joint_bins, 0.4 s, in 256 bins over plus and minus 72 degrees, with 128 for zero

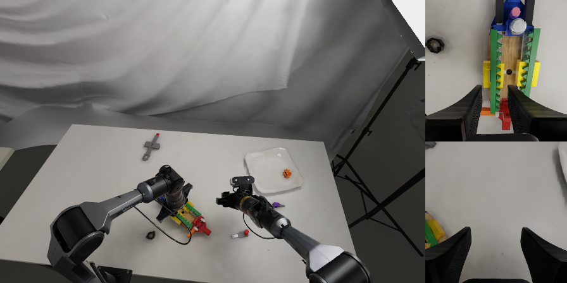R joints 33 88 -44 -7 10 28, 325 -97 127, 58 33 -75, 25 -94 -23, 59. L joints -38 101 -70 2 65 -99, 255 104 110, 2 3 -100, 85 -52 0, 31. Camera -70 -37 919, 64 3 -77, 9 -100 3

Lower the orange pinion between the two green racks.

117 134 109 135 149 138 154 128 128 128 128 128 128 78
